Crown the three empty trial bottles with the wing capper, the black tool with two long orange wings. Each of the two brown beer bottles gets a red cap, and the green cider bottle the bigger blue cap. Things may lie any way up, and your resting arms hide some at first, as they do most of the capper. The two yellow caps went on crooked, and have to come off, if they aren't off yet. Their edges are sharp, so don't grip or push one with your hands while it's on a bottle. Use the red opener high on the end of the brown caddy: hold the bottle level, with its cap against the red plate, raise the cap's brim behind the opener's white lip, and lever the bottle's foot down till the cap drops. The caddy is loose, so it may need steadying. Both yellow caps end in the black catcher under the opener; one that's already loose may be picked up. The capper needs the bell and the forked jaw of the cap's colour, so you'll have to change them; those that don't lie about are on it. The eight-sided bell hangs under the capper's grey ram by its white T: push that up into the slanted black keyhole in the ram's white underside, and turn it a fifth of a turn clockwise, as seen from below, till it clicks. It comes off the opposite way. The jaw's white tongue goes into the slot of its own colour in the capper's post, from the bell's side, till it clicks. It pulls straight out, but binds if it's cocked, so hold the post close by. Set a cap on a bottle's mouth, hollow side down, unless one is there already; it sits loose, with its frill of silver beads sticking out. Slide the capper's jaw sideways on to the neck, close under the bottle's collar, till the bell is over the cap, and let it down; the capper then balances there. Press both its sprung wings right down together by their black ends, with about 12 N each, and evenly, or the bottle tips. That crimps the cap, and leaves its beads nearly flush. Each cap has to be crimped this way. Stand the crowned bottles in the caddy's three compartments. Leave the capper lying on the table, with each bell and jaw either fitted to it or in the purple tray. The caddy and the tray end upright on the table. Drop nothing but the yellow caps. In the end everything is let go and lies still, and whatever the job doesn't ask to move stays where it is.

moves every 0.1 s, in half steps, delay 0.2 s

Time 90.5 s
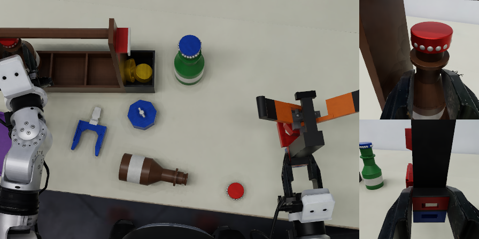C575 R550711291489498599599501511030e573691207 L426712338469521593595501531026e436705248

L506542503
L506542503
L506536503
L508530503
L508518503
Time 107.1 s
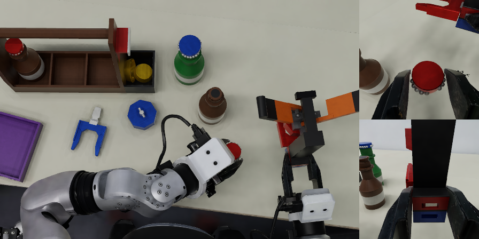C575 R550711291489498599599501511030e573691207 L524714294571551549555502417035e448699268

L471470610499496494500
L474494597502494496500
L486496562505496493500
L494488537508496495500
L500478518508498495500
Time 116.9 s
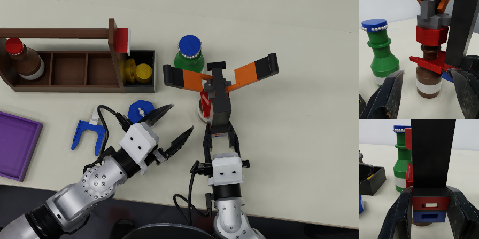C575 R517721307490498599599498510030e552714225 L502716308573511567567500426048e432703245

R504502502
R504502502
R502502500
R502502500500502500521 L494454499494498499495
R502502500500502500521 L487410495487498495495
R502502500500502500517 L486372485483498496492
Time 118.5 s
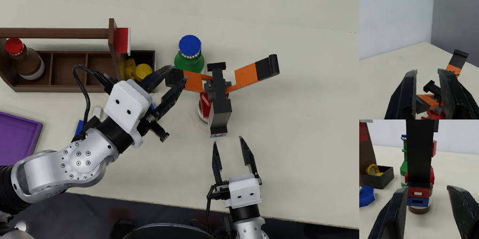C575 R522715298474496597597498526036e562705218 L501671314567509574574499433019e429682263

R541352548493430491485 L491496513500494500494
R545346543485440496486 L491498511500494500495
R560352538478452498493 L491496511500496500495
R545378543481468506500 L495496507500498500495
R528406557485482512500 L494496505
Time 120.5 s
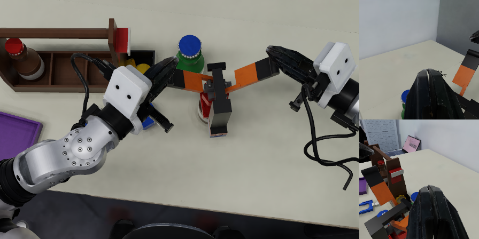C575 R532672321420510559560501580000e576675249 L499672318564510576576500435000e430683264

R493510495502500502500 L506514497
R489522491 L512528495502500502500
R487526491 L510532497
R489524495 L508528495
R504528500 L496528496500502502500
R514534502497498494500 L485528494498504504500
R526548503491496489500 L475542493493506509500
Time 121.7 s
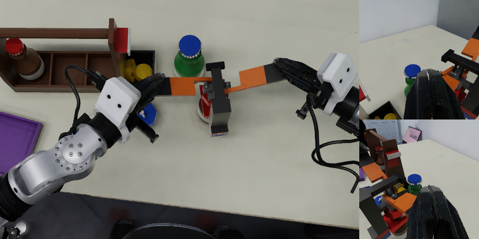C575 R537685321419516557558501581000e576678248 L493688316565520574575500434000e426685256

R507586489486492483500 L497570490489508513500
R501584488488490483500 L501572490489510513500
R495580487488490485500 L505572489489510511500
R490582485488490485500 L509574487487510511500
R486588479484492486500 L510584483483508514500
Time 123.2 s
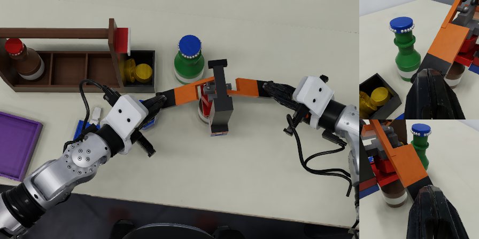C575 R536709319420530551551491585000e573686249 L494712315568530567569504428000e428693251

R490570465473494493500 L499558468479506510500
R490570465473494493500 L499558468479506510500
R492568465473494493500 L501556470481506512500
R492568465473494493500 L501554470481506512500
R490568465473494493500 L499556470479504510500
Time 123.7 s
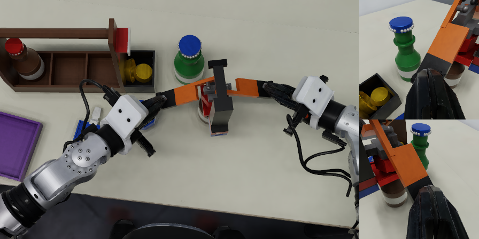C575 R536709319420530551551491585000e573686249 L494712315568530566569504428000e428693251

R492572465475494493500 L499560468479504510500
R494576462475492493500 L497564468479504510500
R492574463475492493500 L499562468481506510500
R492574463473494493500 L499560468481506512500
R492574463471494493500 L501558468479506512500
R492572463473494493500 L499560468479506512500
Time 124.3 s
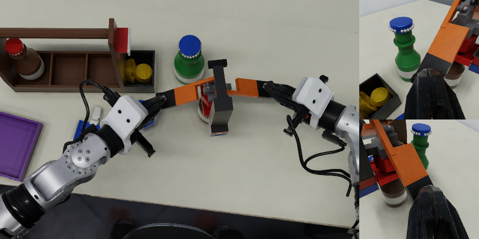C575 R536709319419530551551490586000e573686249 L494712315569529567569504428000e428693251

R492572463471494493500 L499562468479504512500
R492572463473494493500 L499562468479504512500
R492572463471494493500 L499560468479504512500
R492572463473494493500 L499560470479506512500
R492572463471494493500 L499560468479506512500
R492572463471494493500 L499560468479506512500
R495544474473494495500 L497532476479504510500
R501516486474496497500 L499506488481502508500
R509478491480500504500 L491470491486498501500
R518440498490506515500 L485432496497492494500
R510430501498508518500 L490422497505492489500
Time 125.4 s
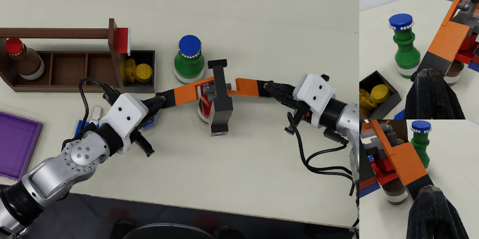C575 R537709319420534549551495586000e573685250 L493712314568534565569502427000e427692252

R500426504506508517500 L500422498511492487500
R490432503508506515500 L506428501511494487500
R486430503508504515500 L510428503513496489500
R478432504508504517500 L519430504513496489500
R472432503508504517500 L525432503513496489500
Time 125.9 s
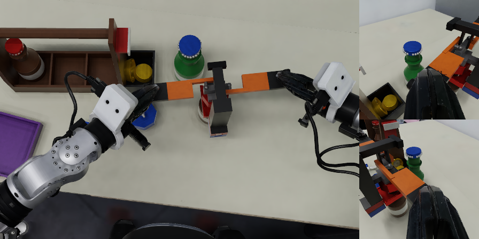C575 R539695320420525554556500583000e575680248 L491696315566527571573500432000e426688253

R455428497510504519500 L543430504515496486500
R443422492514504521500 L557426504517494486500
R461428492509502513500 L538438498511498493500
R487438495503500506500 L508454495
R495482472500508502514 L453488495496500502510e471486469
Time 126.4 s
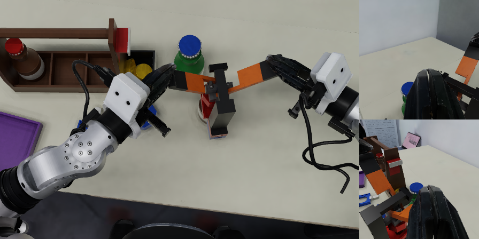C575 R532678321420509559559500580000e576679247 L499677318565509576576501435000e429687260

R488520447500514502508 L417508495496502500510e452496429
R471554417502524504514 L408554488498504502526
R458554408509530505509 L423570480504508502520
R452568405513538505521 L475594472506508501525
R450570409518544502516 L517604470508508503516
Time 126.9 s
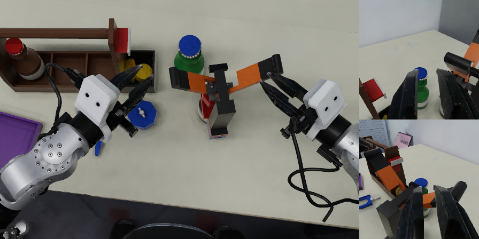C575 R531683311429511570570503571014e579680236 L486684316565516574576498435023e425687251

R454578426518548502522 L563614467506510503508
R457588440514546501515 L583626465503510506500
R460608460510550499514 L589608466500508504500
R459630470506554497507 L585590469500506504500
R465616492504546496500 L556550476502506504500
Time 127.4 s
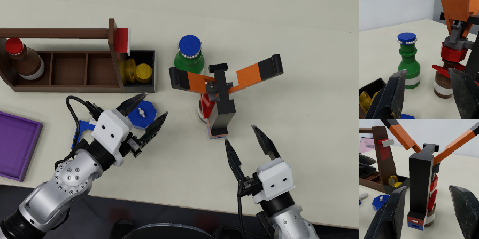C575 R524700297456503590590502544045e575693220 L491706311568515572573499432043e428700241

R468596503501532494500 L530524483502504504500
R478554502502514496500 L513504487
R481524494 L513498489
R482504486 L513496489
R478498486 L513496489
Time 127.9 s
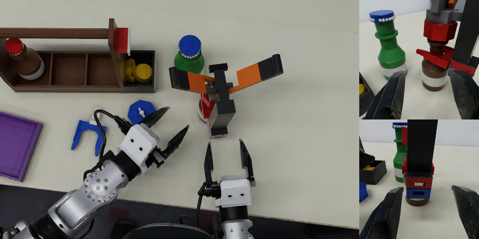C575 R521722298490500600600499510051e555711217 L500718308568517572573501431043e435706241

R479498488 L511494491
R479498488 L507496493
R485498490 L504498498
R491498493
R494498497
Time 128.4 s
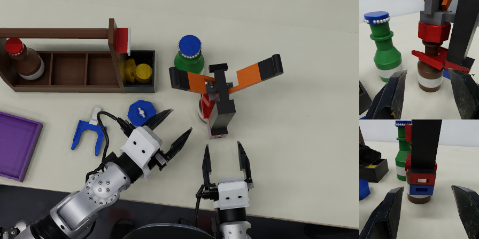C575 R519723297489500599599499511051e555711217 L502718307569516571572501430043e435706241

R496498498
hold
hold
hold
hold
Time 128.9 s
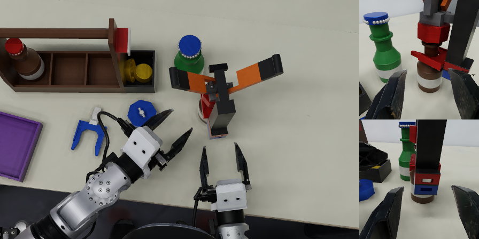C575 R518722296488499599599500512051e555712218 L502717307569516571571501430043e435706241

R497500530500500504500
R494500561501500508500
R497504565499502506500
R503512546
R503510526
R504508518
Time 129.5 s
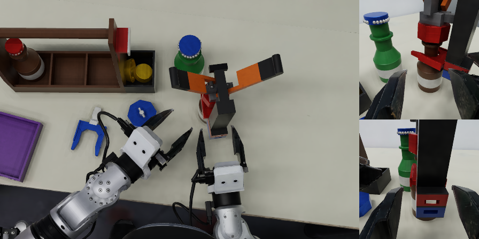C575 R517721305488497599599502512051e553713223 L502717307569516571572501430043e435706241

R503504510498500500460
R503502508500500500460
R503500506500500500463
R503500506500500500471
R503500506500500500471
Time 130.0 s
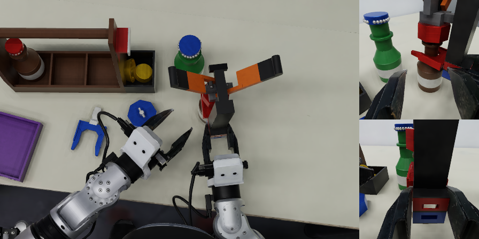C575 R517722307488498599599502512031e552714225 L502718307569516571572501430043e435706241

R503500506500500500471
R502490504
R502480502
R500470502
R500462500
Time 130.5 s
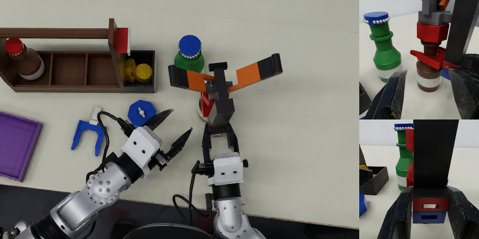C575 R517722307488499599599502512031e552714226 L502718307569516571572501430043e435706241

R500466502
R500474502504502504490
R500482502504502504490
R500482502506500503490
R500482502506500503490
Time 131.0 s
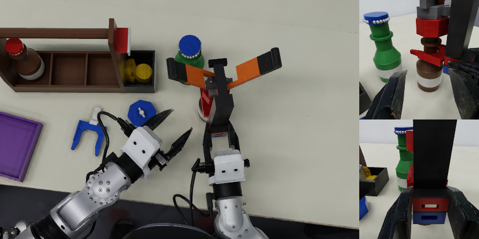C575 R517720307488502599599502512030e553713226 L502718307569516571572501430043e435706241

R500482502506500503490
R500484502506500503490
R500488502
R500494502
hold
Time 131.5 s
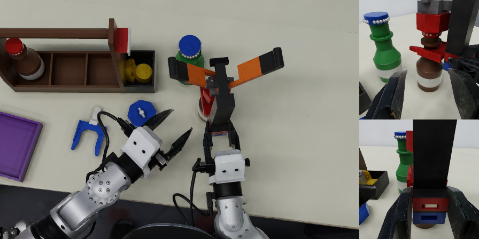C575 R517718307488500599599503512030e553713226 L502718307569516571572501430043e435706241

hold
hold
hold
hold
hold
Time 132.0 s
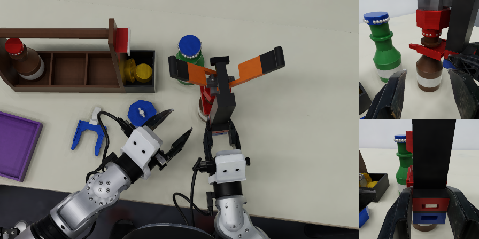C575 R517717307489498599599504511030e553713226 L502718307569516571572501430043e435706241

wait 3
R500498500504500496490
R502498502507500491490
R502498502507500493490
hold
R499500490
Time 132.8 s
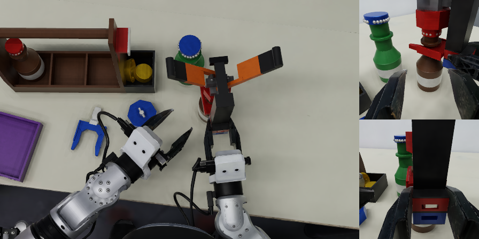C575 R518717308489497599599500511030e553713226 L502718307569516571572501430043e435706241

R500500482
R502500478
R501496476
R505496453
R507496431
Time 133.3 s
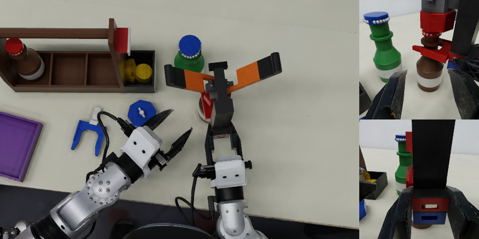C575 R518718305488496599599499512030e554712224 L502718307569516571572501430043e435706241

R505494429
R500494440
R531490475500506504490 L523510506496498502500
R561486502501512506490 L546520513492496505500
R575474546501508506490 L537522510492498505500
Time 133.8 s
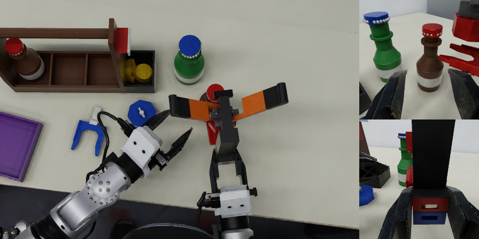C575 R520718293489496599599498511030e558709215 L502717307569516571572501430043e435707241

R570466575502498504490 L512522503495498507500
R557468578498492502490 L498512500
R553482567494494501490 L500506500
R538500538490498501490
R522504518494502503490
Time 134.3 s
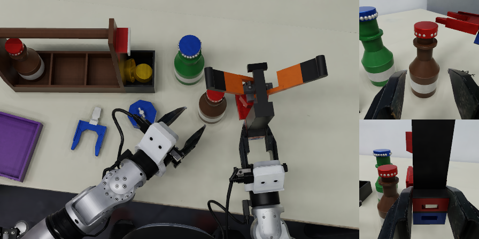C575 R533710305488492599599498512030e565706220 L507720308568519571572500431043e440709244

R511506505
R508504503
R508502501
R506500501
R506500501
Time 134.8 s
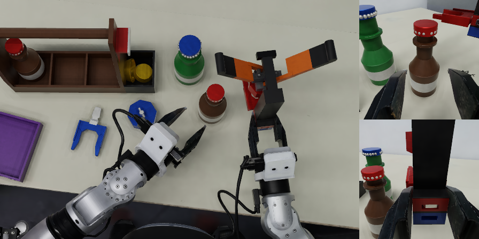C575 R536711308488495599599499512030e566705223 L508720308568519571573500431043e440709244

R504502500
hold
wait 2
L514504517
L529508531
L539514542
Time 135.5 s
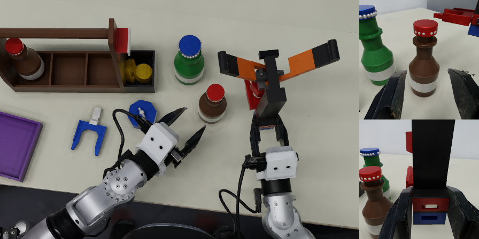C575 R537711308489495599599500511030e566705223 L508720309567519571573500431043e441709245

L537520542
L528518535
L521514528
L514508517
L509502509
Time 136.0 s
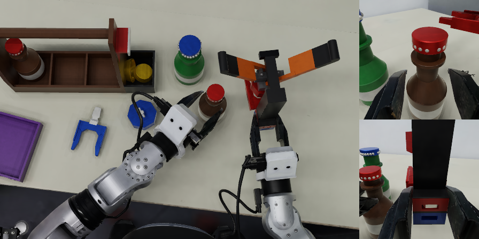C575 R537711308489496599599500511030e566705223 L515722317567519572573500432043e448711252

L504498504500502500460
L504496502502502498460
L502496502502500498471
L500498502502500498476
L502498500500500500476
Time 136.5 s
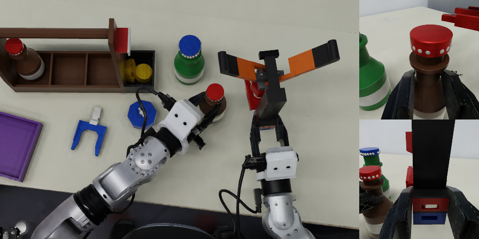C575 R537711308489496599599500511030e566705223 L517723319567520571573500431024e450711254

L502498500500500500476
L484472500
L468448501
L418444505499498492490
L380446509501498486490
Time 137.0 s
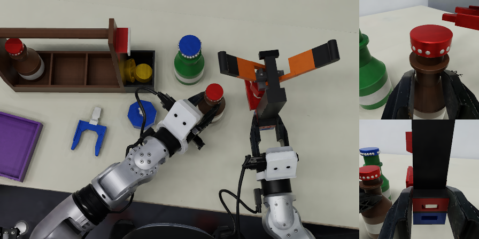C575 R537711308489496599599500511030e566705223 L515723319567522571572501431024e448710253

L358440509508498485490
L360418511516500484490e432464449
L362432505515500490490e444462448
L353460502508498501490
L366474508506496503490
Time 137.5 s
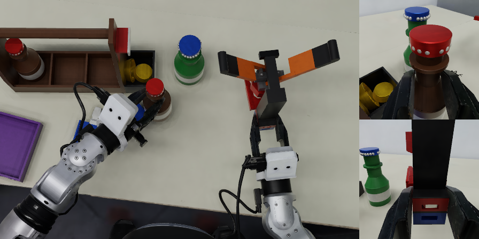C575 R537711308489496599599500511030e566705223 L488716318567522571573498432024e432703245

L381476519504494498490
L426474520506496495490
L461476514506496495490
L487476507508498497490
L489478507508498497490
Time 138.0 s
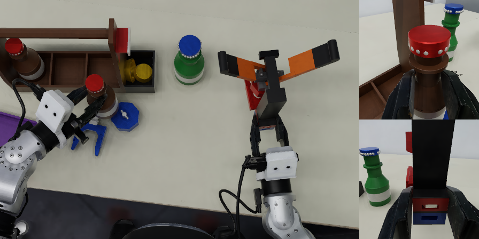C575 R537711308489496599599500511030e566705223 L465715319566523571574498433024e426696239

L489478507508498499490
L489478507508498499490
L491484507506496499490
L494490505
L496494502
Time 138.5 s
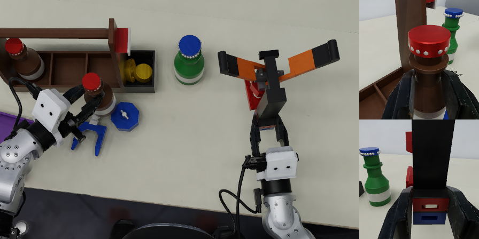C575 R537711308489496599599500511030e566705223 L464713320566521572574499432024e426696239

hold
hold
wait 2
L502496520
L502492542
L502498558
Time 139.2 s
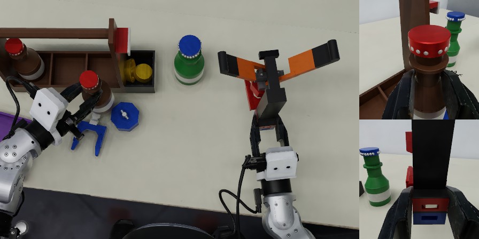C575 R537711308489496599599500511030e566705223 L464712321566520573574500433024e426696240

L500516560492500503490
L501520562492500503490
L499520564492498503490
L500520540494498503490
L498518516494500505490
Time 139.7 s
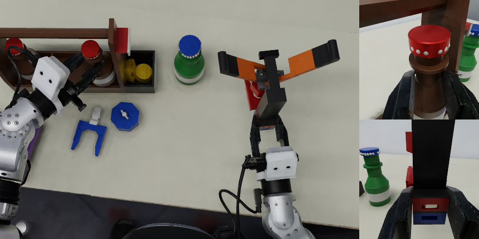C575 R537711308489496599599500511030e566705223 L464709334565518573575501433024e430696251

L502528500
L506534499
L504540502
L504544502
L504542500
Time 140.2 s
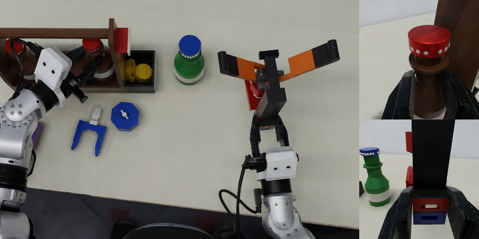C575 R537711308489496599599500511030e566705223 L464714337565520574575500434024e433697255

L506534499
L506518501
L508510501
L510504501
L510504499
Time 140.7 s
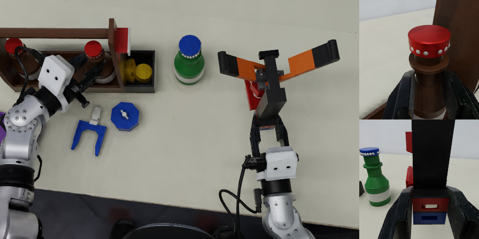C575 R537711308489496599599500511030e566705223 L463720337564520574575500434024e435700256

L510504499
L510504499
L510504499
L506504499
L504504500
hold
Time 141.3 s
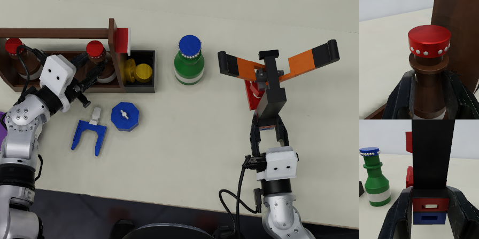C575 R537711308489496599599500511030e566704223 L464720337565521573575501433024e435700256

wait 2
R488490497496486515490 L500502500498500500514
R475482495493472529490 L500502500498500500513
R463472488489460547490 L500502498498500500510
R458466484488454556490 L498504498
R456460483486452558490
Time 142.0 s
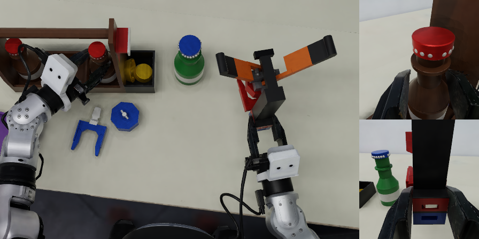C575 R534709308478497598597509522030e568703223 L465720338565521573574500433035e435700256

R458458482486452560490
R456458483484450560490 L475496472
R456460483484450558490 L452490447
R458462482482450556490 L443474434
R464464482480452554490 L445462435506500495500
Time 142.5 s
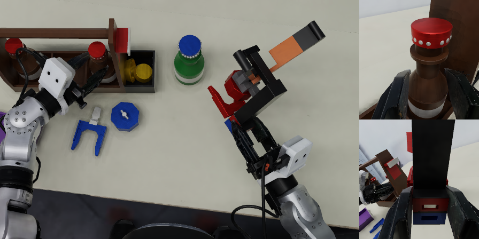C575 R524702303447491584571549550030e571699224 L462722334565523572574500433035e434700254

R470470485481458548490 L479462458527502505500
R476472486482464542490 L516462480546504517500
R489484493489478527490 L545460487567504529508
R498492496494490515490 L556464478576502536508
R502496500497498506490 L567464469582502537509
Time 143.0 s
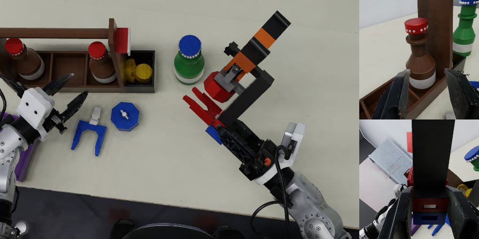C575 R516695300428479566533574559030e572698228 L457717324565516575573514433037e428699242

R502496500 L573462464585502539505
R502496500e489514495 L574464462584504537507
R502496500e489514495 L574470460582504536505
L568474463578506534507
L564478463576506534505
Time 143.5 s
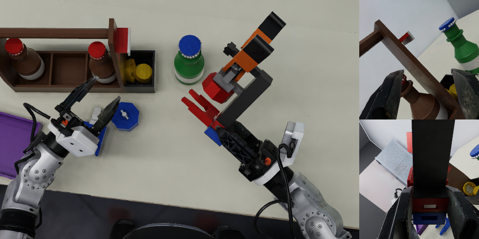C575 R515694299428477565528577558030e572699228 L471708319565485575562567459050e434706240

L565480465578510534507
L565484465578510534505
L561488465578512534500
L560488463580514534500
Re490512497 L560484463580516532500
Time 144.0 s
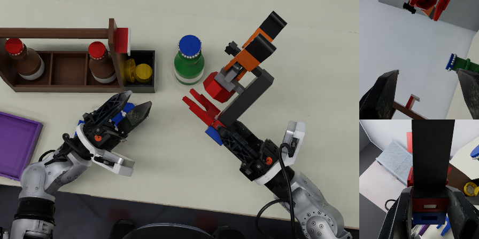C575 R516694299428477565527577558030e571700228 L485700312575461554542591507060e441710245

Re489514495 L562488461578516530500
L557490468565514525500
L555488472554514520500
L536492482531508511500
L519498488514504502500
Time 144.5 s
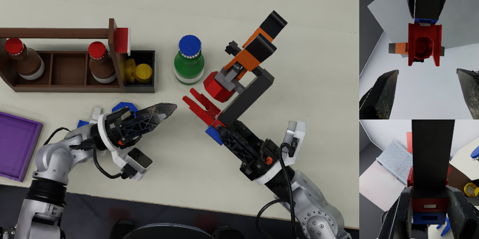C575 R516694299428476565527576558030e570701227 L498695305588458521526581553060e443708252

L507500493
L504500496
L504500496
L502500496
hold
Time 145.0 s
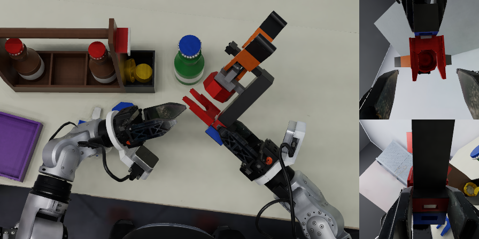C575 R516694299428477565527577558030e570701227 L501695303590459515525576560060e444708253

hold
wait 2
L515496504496498496500
L527492509493496493500
L536484512493496495500
L537478512
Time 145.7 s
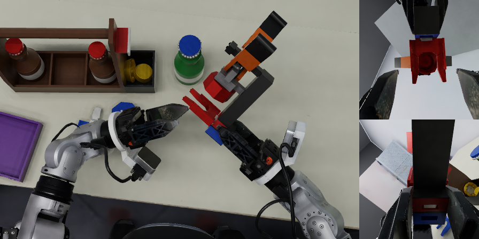C575 R516694299428477565527577558030e570701227 L503694303589458516526576559060e444708254

L533478509e504492518
L529484505e500490516
L519490504
L512492503
L504494502
